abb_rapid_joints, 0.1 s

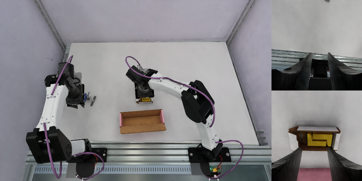R joints 48 120 96 -50 14 42, 308 9 48, 34 1 -94, 7 -100 1, 47. L joints 6 74 66 -70 -1 0, 214 332 147, 21 3 -98, 12 -99 -1, 29. Camera -167 21 946, 50 4 -87, 0 -100 -4
T_ROB_R: MoveAbsJ [48.1,120.4,95.7,-50.5,14.0,42.3], vmax, fine, tool0;
T_ROB_R: g_MoveTo 47.0;
T_ROB_L: MoveAbsJ [6.1,73.5,66.1,-69.9,-1.1,-0.3], vmax, fine, tool0;
T_ROB_L: g_MoveTo 29.2;

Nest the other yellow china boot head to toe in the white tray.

T_ROB_R: MoveAbsJ [48.2,118.5,98.8,-55.3,14.1,42.3], vmax, fine, tool0;
T_ROB_R: g_MoveTo 46.5;
T_ROB_L: g_MoveTo 30.0;
